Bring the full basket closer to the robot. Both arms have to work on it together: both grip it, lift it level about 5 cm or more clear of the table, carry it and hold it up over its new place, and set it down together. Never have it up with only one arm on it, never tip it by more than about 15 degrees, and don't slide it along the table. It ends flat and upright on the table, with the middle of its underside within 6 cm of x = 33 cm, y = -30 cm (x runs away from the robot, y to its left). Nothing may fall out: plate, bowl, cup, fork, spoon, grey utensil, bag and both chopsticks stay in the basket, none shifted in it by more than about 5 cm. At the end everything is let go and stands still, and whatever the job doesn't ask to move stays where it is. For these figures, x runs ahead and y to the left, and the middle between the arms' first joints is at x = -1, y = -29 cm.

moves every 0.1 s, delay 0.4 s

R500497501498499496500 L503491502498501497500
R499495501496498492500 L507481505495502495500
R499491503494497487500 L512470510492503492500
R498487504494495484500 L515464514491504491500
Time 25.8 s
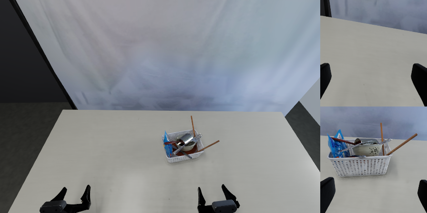C547 R560690305488523597599502512100 L416691304499522597599485505100

R498488504494495484500 L515468514491504491500
R498488505494494484500 L517471518491504491500
R498489506493494483500 L519473521489504490500
R498489507494494484500 L518476521490504491500
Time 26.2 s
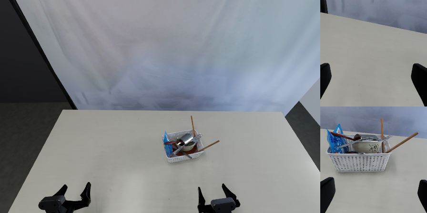C547 R560689306488529595599496513100 L419685306502528596598481503100

R498489508494493484491 L520477523490504491492
R498489509494493484491 L522479526490505492492
R498490509494493485500 L520481525491504493500
R498491510494492485489 L522484527491504493489
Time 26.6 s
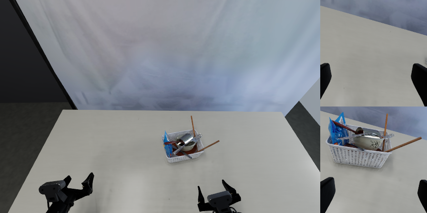C547 R559686307488539591596481520100 L424675312509538592596471502100

R498491512493491485489 L525486529490505493489
R498492511494491486495 L524488528491504493495
R497492513494490487489 L525490528491504493489
R497493514493490487489 L527492530490504493490
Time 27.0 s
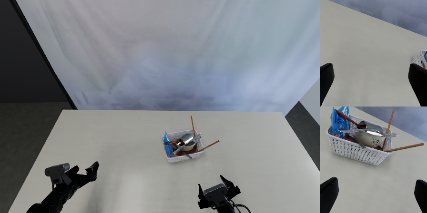C547 R559683309489548587590468529089 L431668320517547587593463502090

R497493513494491488495 L526494528491503494495
R497494514494491489489 L528497528491503494489
R498495516493490488490 L530500529490503494489
R498496515494490487495 L528499526491503494495
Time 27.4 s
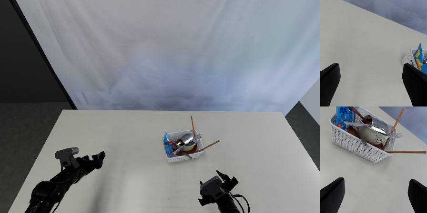C547 R558681313488556582581457541074 L438664330524554581590457502075

R498496516494489488489 L529502526491503494489
R498497517493489488489 L531504527491504494490
R498498516494488488495 L529505525491503494495
R498499517494489489489 L530507524491503494489
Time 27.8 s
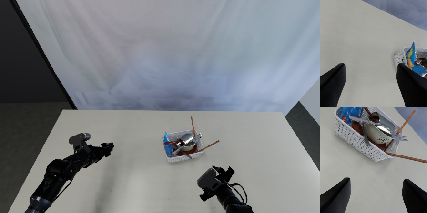C547 R557680317488564575570451553062 L447664340530562573588453504063

R498500518493488489489 L532510524491503495489
R498501518494489490495 L530510521492503495495
R498502518494488490489 L531512521491503495489
R498503519493487490489 L533513521491504495490
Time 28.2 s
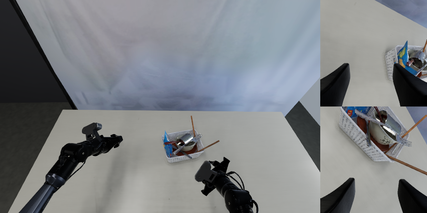C547 R556680322488572569556448565048 L456666349536567565585448506050

R499503518494487491495 L531513519492504495495
R499505519494487491493 L532516517492503496493
R499507519493486491493 L533518517491503496493
R498506518494487493500 L531516515492503496500
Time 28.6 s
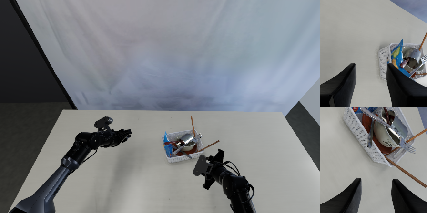C547 R556681328487578561541448575033 L466670357541571558583445509035

R498508518494487493500 L531519514492503496500
R498509519493486493500 L532521513491503496500
R499509518494487493500 L530519512492503496500
R499511518494486494500 L531522510492503496500
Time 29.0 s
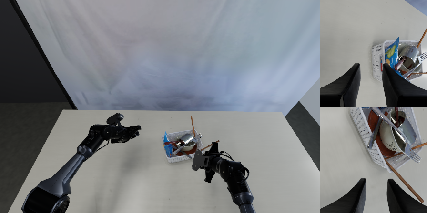C547 R556684334487584552524452584025 L476676363545574549582443511027

R499512518494486494500 L530522509492504496500
R499511517494486495500 L529521507492503496500
R499507511495490497500 L520514503495502497500
R500506509496492498500 L517511502496502498500
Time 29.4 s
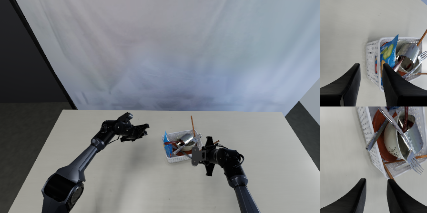C547 R555687340486589544507457590024 L485684368549577541580442514027

R500506508497493498500 L516509502496502498500
R499506508497493498500 L516509502496502498500
R499506507497494499500 L514508500496502498500
R500504506497495499500 L512507499497502498500
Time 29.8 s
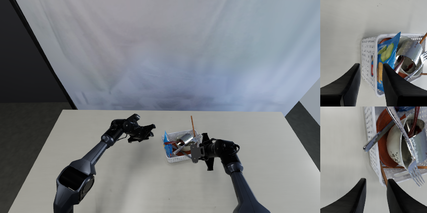C547 R555691345486592536492463592024 L493692370552579534579441517027

R500504505498496499500 L510505499498501498500
R500503504498496500500 L510504499498501498500
R500503504498496500500 L510503500
R500503504498496499500 L510503501498501498500
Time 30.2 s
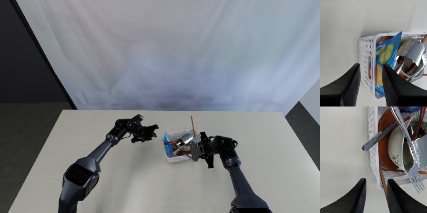C547 R555693347485594532485466593024 L496695371553579531579441518027

R499502503499497500500 L509502500
R499501502 L507500499
L505499498
L504498498
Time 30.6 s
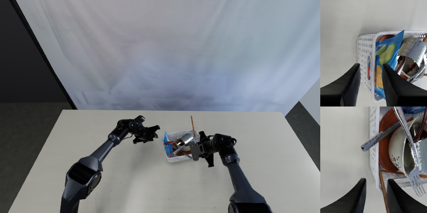C547 R555695349485594530481468593024 L498698372554579529578440518027

L504498498
L504498498
L504498498
L503498498
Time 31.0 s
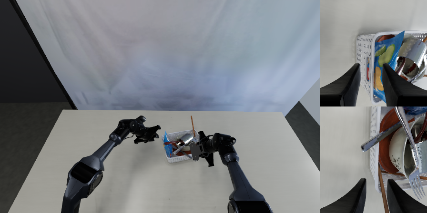C547 R555695349485594529479468592024 L499698372554579528578440519027

L502499499
hold
hold
hold
R499508501 L503507503
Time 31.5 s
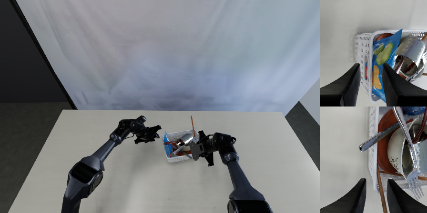C547 R555695350484594529479468592024 L500698372555579528577440519027

R499516502501501501500 L506515507501501499500
R497527504 L511523510
R495533507 L515527513503500498500
R496525506 L512518511503500499500
R495522507 L512514511504500499500
R494521507 L512512511503500499500
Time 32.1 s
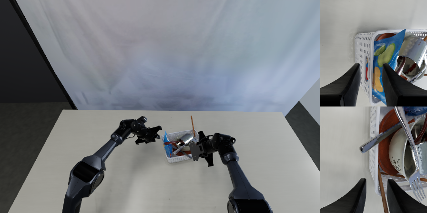C547 R555697350484594529479468593024 L502701372555579526577440519027

R494521507 L512512511503500499500
R495518505 L509510509
R495515504 L507508508
R495513503 L506506508
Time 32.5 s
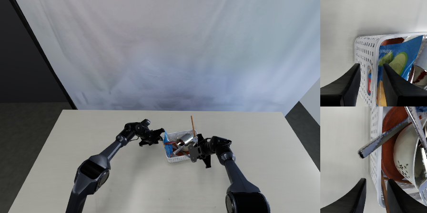C547 R554706352484594529481468593024 L506709374556579526577439519027

R496512502 L506505507
R496511502 L506505507
R497509501 L504503505
R497507501 L503504505
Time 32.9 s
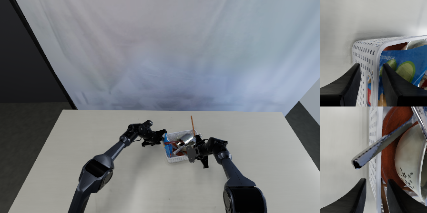C547 R553711354483594529481468593024 L509713376556578526577439519027

R497507500 L502506504
R497506500501499500494 L502505504502499500494
R497505499501499500494 L501503503502499500494
R498504499501499500489 L501501502502500500489
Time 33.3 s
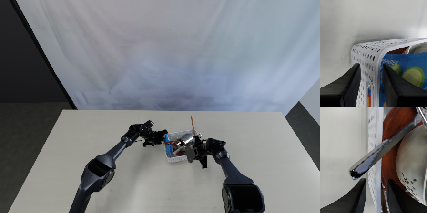C547 R553713355483594529481468593024 L510715377557578526577439518027

R498504499501500499490 L500501502502500500489
R498503499501500499492 L499502502501500500491
R498503499501500499494 L498503502501500501492
R499503498500500499495 L498503501500499500495
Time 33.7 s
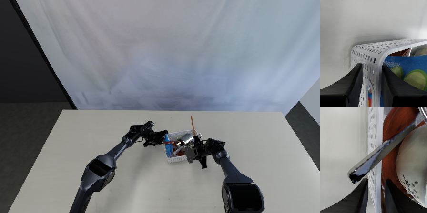C547 R552714355483594530480467592017 L511716377557578527576438518019

R499503498500500500495 L498503501500498500495
R499503497500501500495 L498503502500498500504
R498503497500501500504 L498503502
R498503497 L498503502
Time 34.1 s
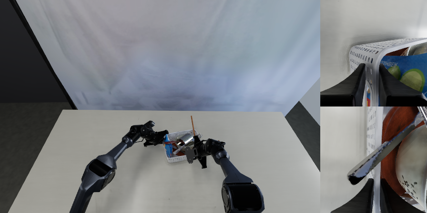C547 R552714355483594530480466592007 L511716377557577527577438516014

R498503497 L498503502
R498503497 L498502502
R498503497 L498502502
R499503498 L498503502
R500503498 L498503502
R500503498 L497503502
R500503498 L498503502
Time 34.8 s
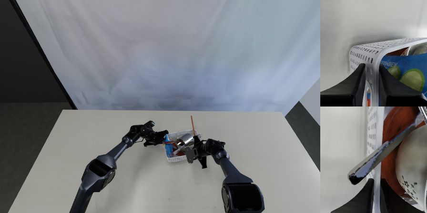C547 R552714355483594531479466592006 L511716377557577527577438515014

R500503498 L498503502
R500503498 L498503502
R500503498 L498503502
R500502499 L498503502
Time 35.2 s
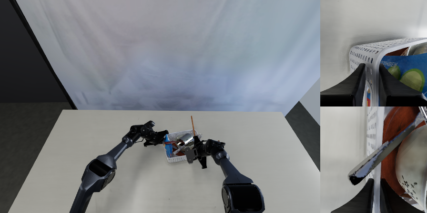C547 R552714355483593531479466591006 L511716377557577527577438515014

R500502499 L498503502
R500502499 L498503502
R500502499 L497503502
R499493499 L498493501
R500484499 L498483501
R500467499 L499466501
R499450500 L499449501
R497437500 L496433501
R494428502505499499500 L493422503505498497500
R485434498506498499500 L484428499506498496500
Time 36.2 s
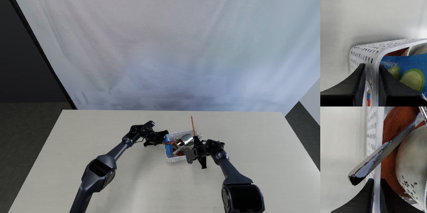C547 R552714354484594530480467592006 L511716377556579527578439516014

R477444492506498499500 L475437493506498496500
R471460487506499499500 L468454487505498496500
R467473484506499499500 L465466484505498496500
R476479489506499499500 L474473490506498495500
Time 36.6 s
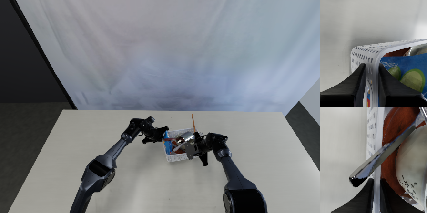C547 R550701352483595525481472594006 L509704375554581523580442518013

R476482489507499499500 L476474490506498494500
R474482489507499499500 L473474489507498494500
R473482489508499499500 L472473490507498494500
R471482489508498500500 L470473489507498495500
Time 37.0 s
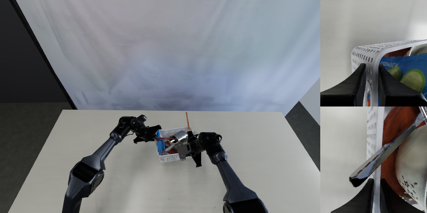C547 R539693346483596524481473594006 L498696369553582522580444519013

R470483488508498500500 L468473488507497495500
R473484490507498499500 L471474489507497495500
R472484489507498499500 L470475488506497495500
R471484488507499499500 L469475487506497494500
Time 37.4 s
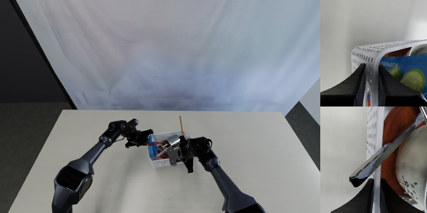C547 R529693339484596524481473594006 L489696362553582521580443518013

R477485492507499500500 L475475491506497494500
R480485493506499500500 L478475493506497495500
R483485495506498499500 L481475494505496495500
R486485497506498499500 L483476495505496495500
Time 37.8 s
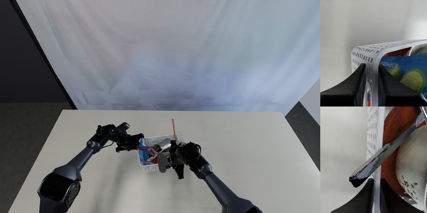C547 R518692332485596525481472594006 L477695356553582522580443518013

R489486498505498499500 L486477497504496494500
R491487499505498499500 L489478498504496494500
R496491502505498499500 L493483501504496495500
R499495505504498499500 L497486503503496495500
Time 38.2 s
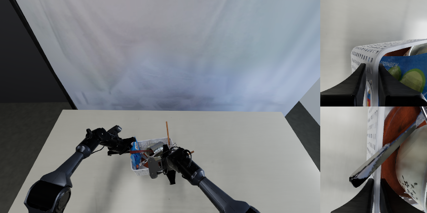C547 R510692328485595527481471594006 L469694351554581523580442516013

R502497507504498499500 L499489505503496495500
R502499508504498499500 L499490506503496495500
R503500508504498499500 L500491507503496495500
R503501508504499499500 L500492507503496495500
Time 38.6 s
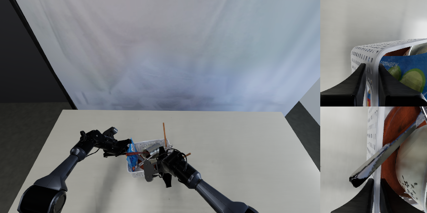C547 R506692325485595528481470593006 L466694349554581523580442515013

R503499508504499499500 L501491507503496495500
R503496508504499499500 L501488507503496495500
R503494508504499499500 L501485507503495496500
R503493508504499499500 L501484507503495496500
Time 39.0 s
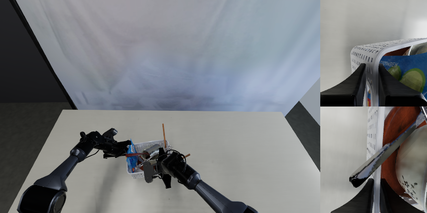C547 R506694325485595528481470593006 L465696348555580523580441515013

R503493508504499499500 L501484507503495495500
R503493508504499499500 L501484507503496495500
R503492508504499499500 L501484507503496496500
R503492508504499499500 L501483507503496496500
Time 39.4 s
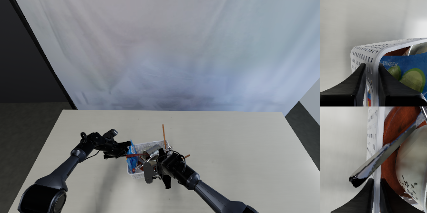C547 R506695325485595528480469593006 L465697348555580524580441515013

R503492507504499499500 L501483507502496496500
R503492507503499499500 L501483507502495496500
R503492508503499499500 L501483507503495495500
R503492508504499499500 L501483507502496495500
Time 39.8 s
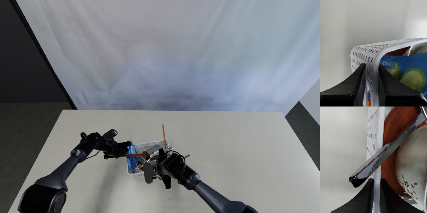C547 R506695325485595528480469593006 L465698348555580524579441515013

R503492508504499499500 L501483507502496496500
R503492508504499499500 L501483507503496496500
R503499508504499500500 L501490507503496495500
R503505508503499500500 L501498507502495495500
R503515507503499499500 L501509507502496496500
R503522507503499499500 L501517507502495496500
R503525507503499499500 L501520507502496496500
R503524508504499499500 L501520508503496496500
R503519509504499499500 L501515508503495496500
R503514509504499500500 L500510508503495496500
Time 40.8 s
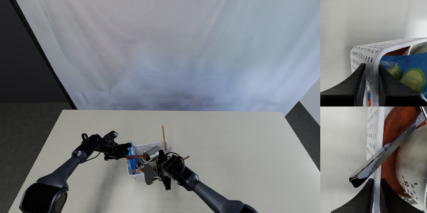C547 R506700325485595528480469593006 L465702348555580524579441515013

R503511509503499500500 L500508508502496496500
R502511508503500500500 L500508508502496496500
R502509508503500500500 L500506509502496496500
R502509508 L499507507501496497500
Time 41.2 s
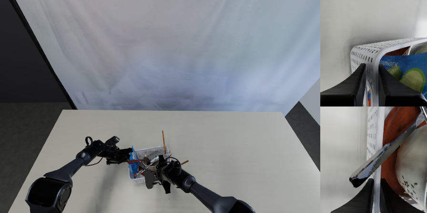C547 R507711325485595528480469593006 L466713348555580524579441515013

R501507506502499500520 L498507505499495497515
R501506506502499499520 L498506505499495498515
R501503505502498499511 L498506502499497499509
R501499506502497499500 L498503500
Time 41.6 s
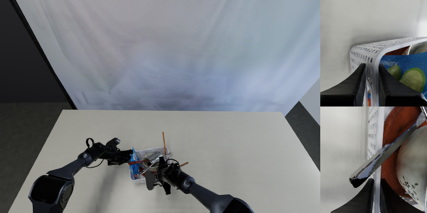C547 R507715326485594530480467592006 L466716349557578526578439512013

R501499505502496498500 L498502499
R501499505502496498500 L499502499
R503489502502496498500 L493489496
R504478499502496498500 L487476493
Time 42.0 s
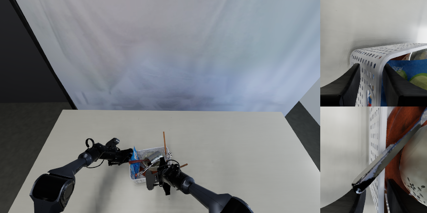C547 R507717326485594530483467593025 L466717350557577529576437517027

R508461492502496498500 L477463487
R509445489503496499500 L471456482
R507440488503495500500 L470457481
R505442489503495500500 L472461481
R502460493503495500500 L482475487
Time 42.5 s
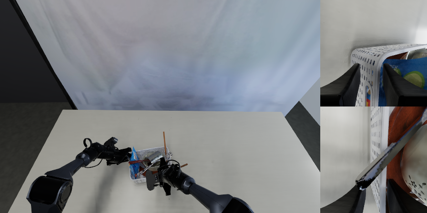C547 R508715324486595529483469593025 L464713350557577530576437518027

R500475498503495500500 L491487493
R498485502503495500500 L497494496
R497487503504495500500 L498496498
R497486503504495500500 L498496498
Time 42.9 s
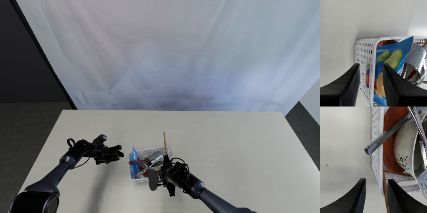C547 R512700320487595529484469594025 L454700345557577530575437519027

R497486504504495500500 L499496499
R497486504504495500500 L499496499
R497486504504495500500 L499496499
R497486504504495501500 L499496499
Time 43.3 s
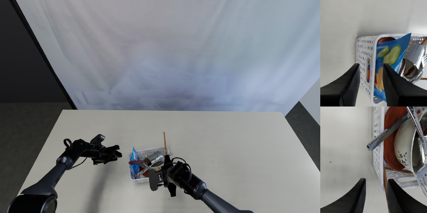C547 R512699319487595529484470594025 L453699344557577529575437519027

R497486504504495501500 L499496499
R496486504504495500500 L499496499
R496486504504495500500 L499497499
R497486504504495500500
R497487504504495500500
R497487504504495501500
R497487505504495501500
R497487505504495500500
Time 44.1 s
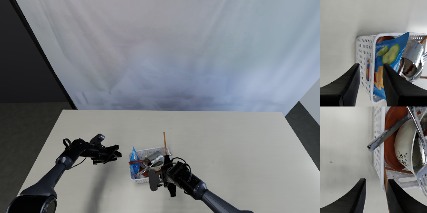C547 R512698319487595529484470594025 L453698344557577529576437518027

R496487504504495500500
R496487504504495500500
R497487504504495501500
R497487505504495501500
R497487504504495500500
R496487504504495500500
R496487504504495500500
R497487504504495501500
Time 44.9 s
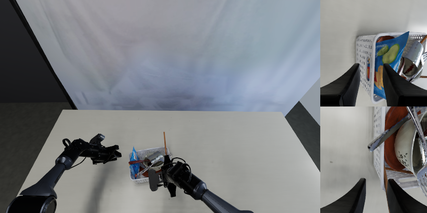C547 R512698319487595529484470594025 L453698344557577529576437517027

done
